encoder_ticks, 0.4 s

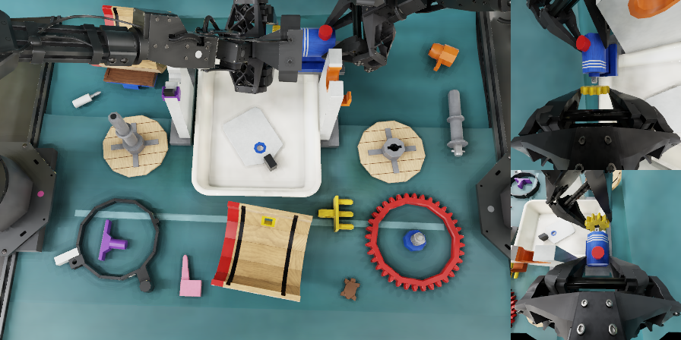R joints -52 11 28 63 37 -101, 278 -108 101, 0 70 -71, 100 1 1, 46. L joints 24 21 13 52 21 -11, 277 -11 97, 52 -50 -69, -80 -1 -60, 57. Camera -176 0 785, 30 2 -95, 3 -100 -1
1462,2173,2365,2768,2470,901,46,2320,2289,2191,2643,2283,1924,57

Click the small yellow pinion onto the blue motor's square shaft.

1461,2174,2362,2772,2474,896,34,2318,2293,2182,2644,2288,1924,46
